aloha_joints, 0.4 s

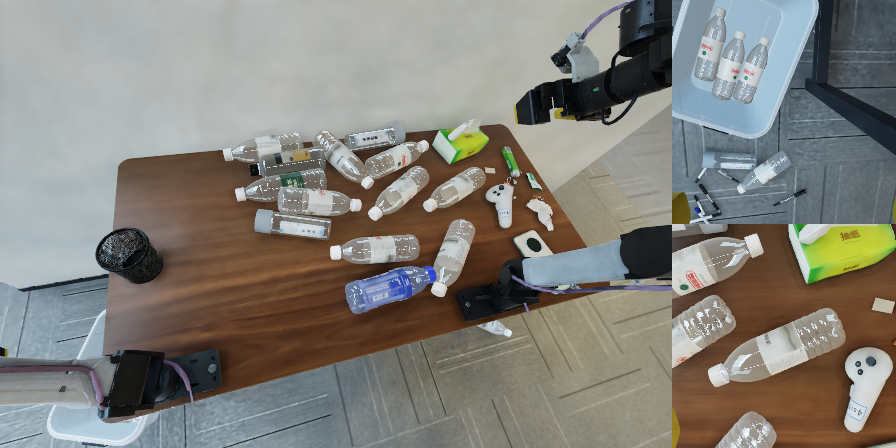R joints -13 77 98 -83 -7 -11, 276 -408 322, 48 1 -88, 0 -100 -1, 94. L joints 78 118 74 -56 12 76, 97 674 6, 16 -20 -97, 5 -98 21, 79. Camera -69 145 687, 43 -23 -87, -24 -96 13
[1.367, 2.054, 1.289, -0.973, 0.204, 1.319, 0.84, -0.226, 1.345, 1.715, -1.451, -0.117, -0.189, 1.00]

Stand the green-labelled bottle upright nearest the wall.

[1.301, 1.944, 1.205, -1.000, 0.195, 1.078, 0.85, -0.226, 1.345, 1.715, -1.451, -0.117, -0.189, 1.00]
